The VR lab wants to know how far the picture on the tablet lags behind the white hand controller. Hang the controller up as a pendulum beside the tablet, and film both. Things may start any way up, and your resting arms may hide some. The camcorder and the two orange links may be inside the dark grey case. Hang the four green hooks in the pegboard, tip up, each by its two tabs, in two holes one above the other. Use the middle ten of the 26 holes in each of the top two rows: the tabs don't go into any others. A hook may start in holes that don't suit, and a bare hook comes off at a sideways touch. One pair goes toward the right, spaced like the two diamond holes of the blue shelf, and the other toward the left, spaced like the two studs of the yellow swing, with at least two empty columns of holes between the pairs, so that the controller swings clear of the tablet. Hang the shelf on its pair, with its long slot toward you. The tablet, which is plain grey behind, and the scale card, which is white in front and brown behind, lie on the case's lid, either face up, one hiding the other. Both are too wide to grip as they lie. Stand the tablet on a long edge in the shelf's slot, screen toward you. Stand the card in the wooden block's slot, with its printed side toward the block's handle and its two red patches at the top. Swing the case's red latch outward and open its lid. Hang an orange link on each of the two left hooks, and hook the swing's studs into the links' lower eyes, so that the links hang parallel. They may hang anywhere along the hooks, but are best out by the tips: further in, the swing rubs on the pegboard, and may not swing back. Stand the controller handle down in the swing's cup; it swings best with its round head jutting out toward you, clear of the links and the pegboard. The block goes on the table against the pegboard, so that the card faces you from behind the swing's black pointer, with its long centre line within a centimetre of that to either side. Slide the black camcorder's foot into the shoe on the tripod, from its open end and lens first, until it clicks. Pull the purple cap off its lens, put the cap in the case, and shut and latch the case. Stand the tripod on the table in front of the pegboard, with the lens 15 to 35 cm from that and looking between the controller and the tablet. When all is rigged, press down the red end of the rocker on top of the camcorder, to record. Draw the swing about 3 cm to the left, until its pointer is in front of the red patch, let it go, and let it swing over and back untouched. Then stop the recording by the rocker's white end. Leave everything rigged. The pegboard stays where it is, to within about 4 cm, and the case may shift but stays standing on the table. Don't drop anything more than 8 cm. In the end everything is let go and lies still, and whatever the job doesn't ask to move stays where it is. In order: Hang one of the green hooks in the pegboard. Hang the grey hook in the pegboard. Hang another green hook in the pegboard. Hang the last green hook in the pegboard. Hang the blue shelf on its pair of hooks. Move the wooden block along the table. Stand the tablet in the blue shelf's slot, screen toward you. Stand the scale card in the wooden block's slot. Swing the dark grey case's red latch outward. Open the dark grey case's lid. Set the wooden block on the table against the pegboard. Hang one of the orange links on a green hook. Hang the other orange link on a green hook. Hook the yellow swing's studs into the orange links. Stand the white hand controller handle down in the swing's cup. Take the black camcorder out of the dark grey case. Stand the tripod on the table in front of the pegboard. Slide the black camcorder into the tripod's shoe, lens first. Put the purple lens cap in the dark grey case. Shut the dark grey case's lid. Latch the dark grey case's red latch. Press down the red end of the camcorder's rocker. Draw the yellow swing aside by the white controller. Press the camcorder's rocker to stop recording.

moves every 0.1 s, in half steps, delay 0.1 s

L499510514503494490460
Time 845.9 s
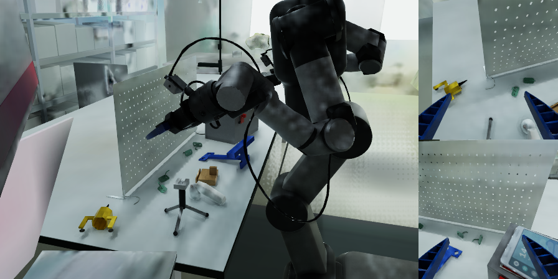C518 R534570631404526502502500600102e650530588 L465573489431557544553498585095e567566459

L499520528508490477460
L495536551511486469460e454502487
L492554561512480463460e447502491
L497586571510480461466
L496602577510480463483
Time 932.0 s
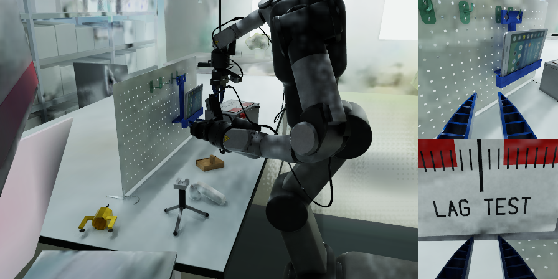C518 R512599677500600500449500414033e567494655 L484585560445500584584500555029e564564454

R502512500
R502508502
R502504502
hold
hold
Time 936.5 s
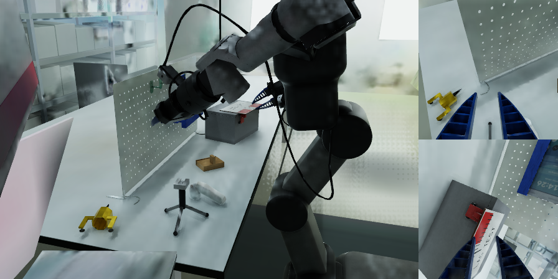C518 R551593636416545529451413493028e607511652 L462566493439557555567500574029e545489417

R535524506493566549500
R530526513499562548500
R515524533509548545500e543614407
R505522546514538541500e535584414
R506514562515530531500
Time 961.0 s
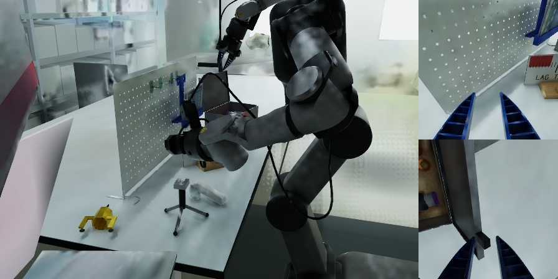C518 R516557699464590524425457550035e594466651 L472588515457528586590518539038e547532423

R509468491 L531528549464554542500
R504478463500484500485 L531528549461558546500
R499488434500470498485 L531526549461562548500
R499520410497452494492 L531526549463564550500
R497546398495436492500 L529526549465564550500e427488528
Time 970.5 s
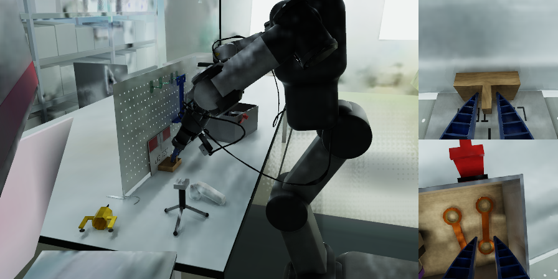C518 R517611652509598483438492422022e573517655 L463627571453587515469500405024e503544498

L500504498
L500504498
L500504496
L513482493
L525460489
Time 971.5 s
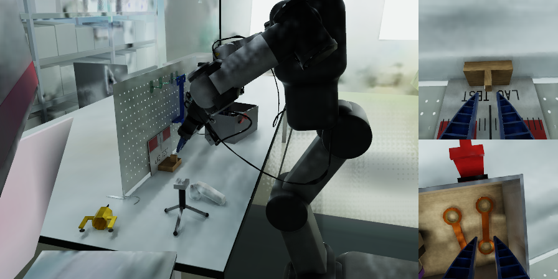C518 R517611652509598483438492422022e573517655 L469616569453587515469500405024e500541494

hold
hold
hold
R502520496
R505540493
R509542491
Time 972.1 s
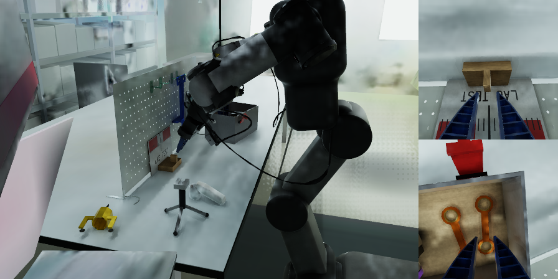C518 R517615652508598484438492422022e572518654 L469616569453587515469500405024e499541494

R507532493
R503526494
R505526493
R504516496e494498499
R504506498e494494501
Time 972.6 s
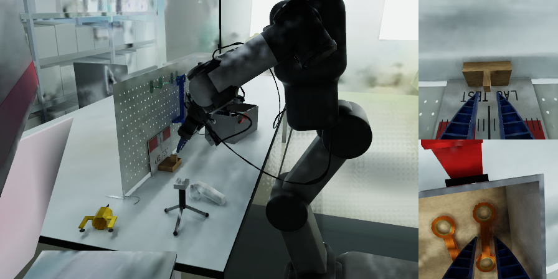C518 R518621650509598483438492422022e572521653 L469616569453587515469500405024e499541494

R500500504502500500479
R500500502500500500479
R500500498500500500490
R500500498500500500490
R500500498500500500490
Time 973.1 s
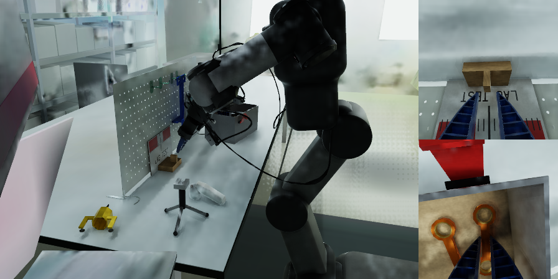C518 R518621651509598483438492422011e572519654 L469616569453587515469500405025e499540490

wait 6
R500462500 L499484490514490484500
R500424500 L500470480529480471500
R494406503 L490454467542470461500
R496408500 L494448462550464455500
R504408498492508503490 L489442455552458454500
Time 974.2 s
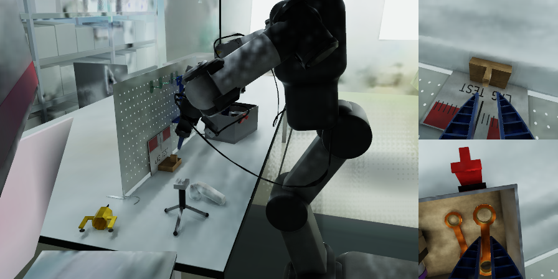C518 R519605651509598483438492422011e576510656 L470608563474590534493533406025e499539475

R512408495486516505490 L491440457554454454500
R520400496483530508490e556422512 L491440457556452454500
R523392490477538508490e567412507 L491444455556454454500
R521384486469548509490 L491446453554452456500
R515380474463558510490 L491446453552452458500
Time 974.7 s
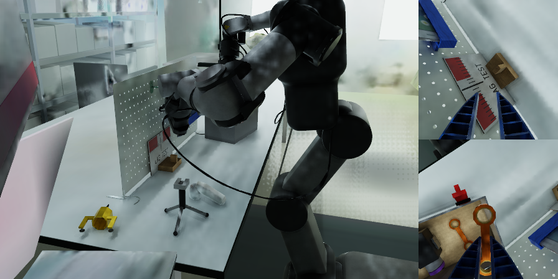C518 R522573644490590457417469454011e589489657 L468590552487567573555566448025e512538447

R507382467458564504490 L493448456554452458500
R500388458454566501490 L491452457556452458500
R487404451451564495490 L493454454556454458500
R482418446448562487490 L493454454556454458500
R467434435446560482490 L493452456558454458500e616558494
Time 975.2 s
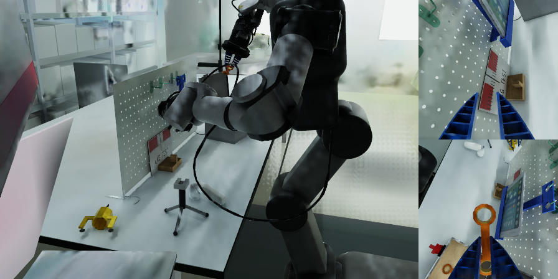C518 R517546630459565436409468527011e600471652 L467576542471530591587548512025e534543435

R460444430443556476490 L493450456560454458500e624564513
R459460432438548480490 L493452456554460462500
R460474442434542487490e495514509 L494456458549466469500
R465490455427538494490 L494460464539474474500
R472498465424534500490 L495466470532480479500
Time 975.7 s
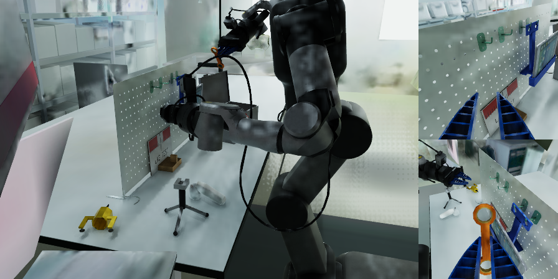C518 R506536617438533429426506567011e600472652 L465565534450504586586508550025e554553438

R481504470422532500490 L496480484517488490500
R485500471422530500490 L499496494504496498500
R489498475419528498490
R490496477417526497490
R488498477419522496490
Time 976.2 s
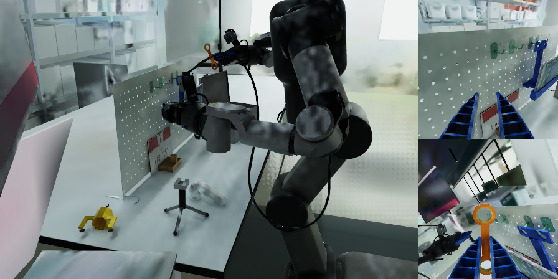C518 R501535611419484444446556563011e599493657 L465562532446500584584500554025e560554439

R487498475421518494490
R481500472419512492490
R477500468415510491490e509624475
R472504465414508489490e510626465
R470504467414504489490
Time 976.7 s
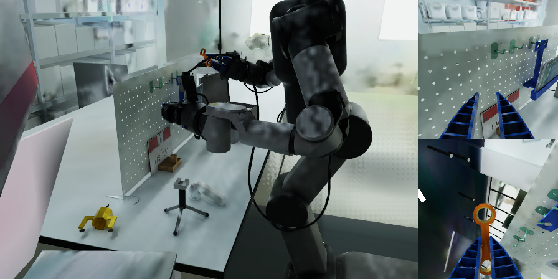C518 R494535603410460481459591504011e598524652 L465562532446500584584500554025e560554439

R466508465416500489490
R466512461416498487490
R463514458416496485490
R461518454418494482490e494588428
R457524452418494480490e493584418
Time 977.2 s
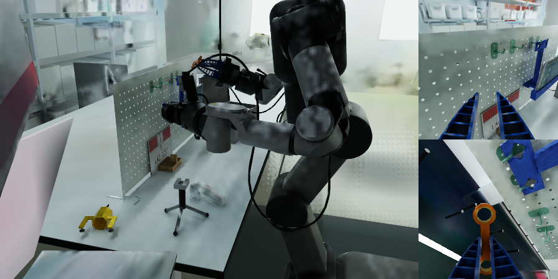C518 R484541593404471506474573437011e595547637 L465562532446500584584500554025e560554439

R456530460418498480490
R453540457419500478490
R449546455421500478490
R452550461431504479490
R454558469441508476490e473538412
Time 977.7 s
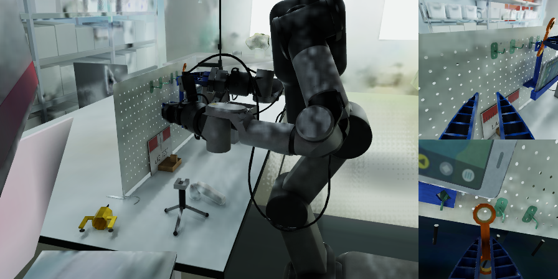C518 R473552583401498517484524404011e590561619 L465562532446500584584500554025e560554439

R459560476452512479490e475530418
R464558486462514482490
R479536492481508488490
R494508499
hold
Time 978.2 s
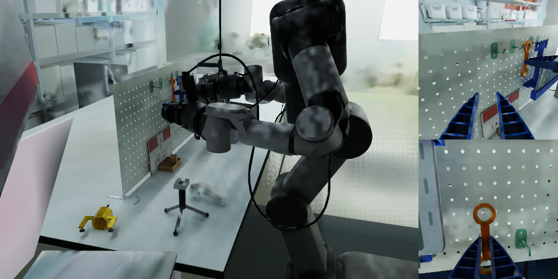C518 R467563579404516521478499402011e585566605 L465562532446500584584500554025e560554439

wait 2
R494502503502504500490
R486504503502508500490
R486502503
R488500503e475494515
R490500505e474492523
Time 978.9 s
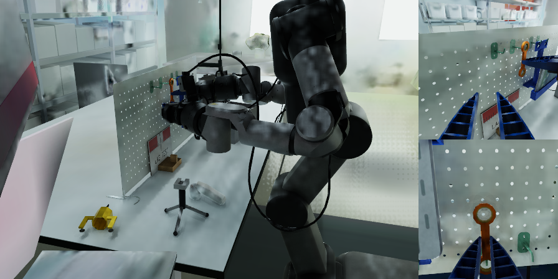C518 R464563580405516525474500403011e582566604 L465562532446500584584500554025e560554439

R490498501
R490502501
R490502503
R490500503
R490500503e480492516
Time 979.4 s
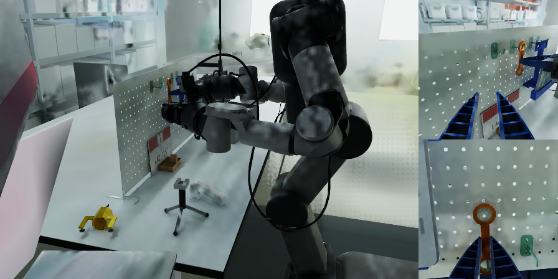C518 R462563581405516525475500403011e579565606 L465562532446500584584500554025e560554439

R492506501e482492518
R496508500
R500512498
R500510500
R502512498
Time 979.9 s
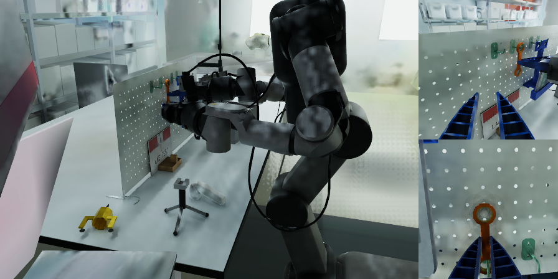C518 R461565581405516525475500403011e576565608 L465562532446500584584500554025e560554439

R502512498
R500510498e493496511
R500504500e491496511
hold
hold
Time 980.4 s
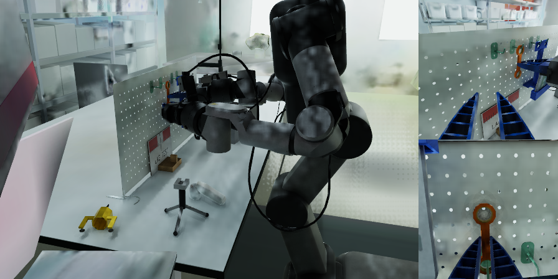C518 R461567581405516525475500403011e576564609 L465562532446500584584500554025e560554439

hold
hold
R500500500500500500514
R500500500498500500514
R500500500498500500511
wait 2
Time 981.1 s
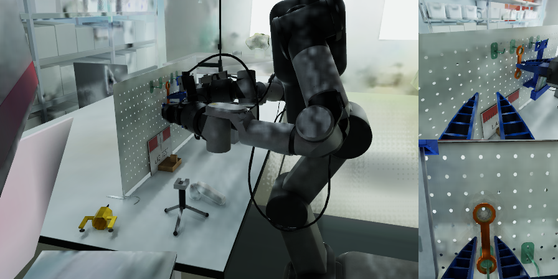C518 R461567581405516525475500403024e577564609 L465562532446500584584500554025e560554439

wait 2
R519496494
R539494490
R547496487
R547496487
R529498491
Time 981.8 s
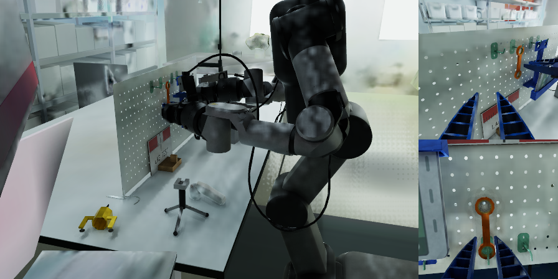C518 R470565579404516525475499403024e581565610 L465562532446500584584500554025e560554439

R510502495
hold
hold
R501492494487486507500 L491500475
R501484488470472517500 L485500449
R511486491461458514500 L477502434
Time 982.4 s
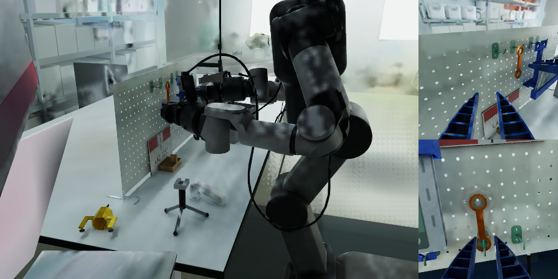C518 R471563575401512507491481402024e586559620 L463562525446500584584500554025e560554438

R519490492459448510500 L477500432
R531496505463446496500 L480500440
R540508514472442481500 L483500450
R550512531484444465500 L491500473
R560528550499446452500e498324611 L497500490
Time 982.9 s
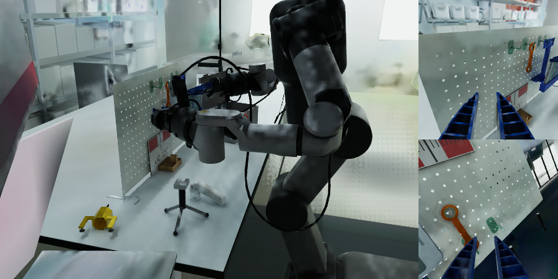C518 R482566577415524453530449420024e592532646 L459562514446500584584500554025e561553437

R561528568509458447500
R560536588516474442500
R551538585515488448500
R537530583512500457500
R537532585510508457500
